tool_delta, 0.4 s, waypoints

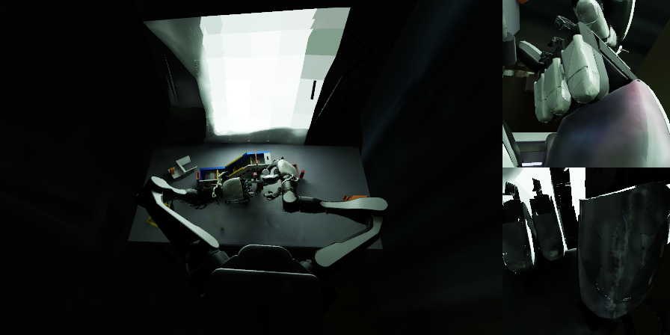R 85 1001 608, -80 42 44, -51 -7 -86, 34, tips 30 100 74, 32 41 79, 27 73 8, 43 70 -3, 56 69 -17. L 16 1070 533, 71 70 -10, 70 -71 2, 14, tips 28 -89 77, 28 -48 79, 22 -72 16, 38 -71 6, 54 -70 -5. Camera 1221, 1 84 54, 100 -2 0

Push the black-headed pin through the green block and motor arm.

R500501500499500501466 L514500496500500500486t500500500i500500500m500500500r500500500
